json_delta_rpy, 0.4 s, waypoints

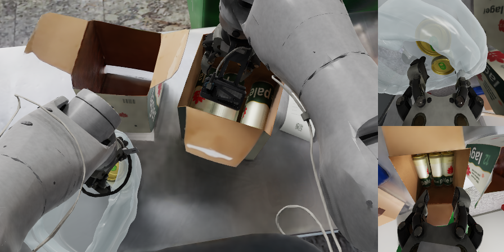R 522 -106 273, -4 9 -99, 48 88 6, 59. L 388 141 150, 0 1 -100, 74 -68 -1, 69. Camera 180 7 912, 35 -4 -94, -12 -99 0

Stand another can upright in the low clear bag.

{"right": {"position": {"x": 14.8, "y": -16.8, "z": -3.9}, "rotation": {"roll": -5.2, "pitch": -2.4, "yaw": 4.5}}, "left": {"position": {"x": 0.2, "y": -0.5, "z": 29.4}, "rotation": {"roll": -0.2, "pitch": 0.1, "yaw": 0.0}}}
